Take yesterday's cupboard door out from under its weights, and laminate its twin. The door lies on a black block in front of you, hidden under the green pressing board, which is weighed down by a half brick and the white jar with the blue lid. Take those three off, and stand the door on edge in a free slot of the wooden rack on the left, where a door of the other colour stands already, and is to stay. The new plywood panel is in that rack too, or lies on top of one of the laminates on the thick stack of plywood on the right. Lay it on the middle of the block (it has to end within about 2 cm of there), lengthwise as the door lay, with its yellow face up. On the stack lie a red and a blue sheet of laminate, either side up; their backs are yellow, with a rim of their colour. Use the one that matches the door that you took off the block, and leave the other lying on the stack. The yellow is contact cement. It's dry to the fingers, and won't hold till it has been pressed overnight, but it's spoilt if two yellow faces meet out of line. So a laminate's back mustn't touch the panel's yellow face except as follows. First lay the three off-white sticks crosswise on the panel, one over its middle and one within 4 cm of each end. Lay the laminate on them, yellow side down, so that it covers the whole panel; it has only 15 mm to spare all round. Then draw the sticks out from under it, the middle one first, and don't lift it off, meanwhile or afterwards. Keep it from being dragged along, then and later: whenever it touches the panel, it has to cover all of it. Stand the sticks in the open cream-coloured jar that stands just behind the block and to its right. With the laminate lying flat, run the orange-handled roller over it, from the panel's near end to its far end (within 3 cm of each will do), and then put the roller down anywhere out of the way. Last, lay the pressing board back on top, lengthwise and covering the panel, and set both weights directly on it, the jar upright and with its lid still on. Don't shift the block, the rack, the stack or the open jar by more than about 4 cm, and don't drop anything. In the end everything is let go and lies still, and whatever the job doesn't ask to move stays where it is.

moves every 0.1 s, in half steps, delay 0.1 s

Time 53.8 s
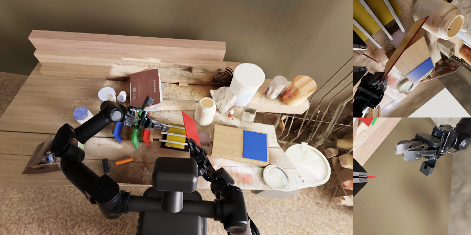C561 R514769366447458573571431513003e573776250 L489755375583555496538438431025e385719328

R400554507512518433498
R400562503508518433498e473504491
R406572501504520433498e475504494
R407580497504518431498
R435576496501512452498
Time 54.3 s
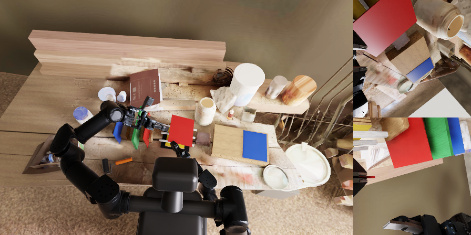C561 R491789368444492582512401499003e565777249 L489755375583555496538438431025e385719328

R461574496497506472498e494506519
R486558499497502486498e519504526
R490532497
R498512500502500500518
R500504500502500500518
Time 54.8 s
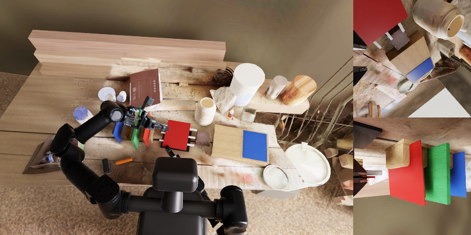C561 R487801368446500584501400500006e563778252 L489755375583555496538438431025e385719328

R498498500502500500514e517500512
Re517500512
R496498498
hold
hold
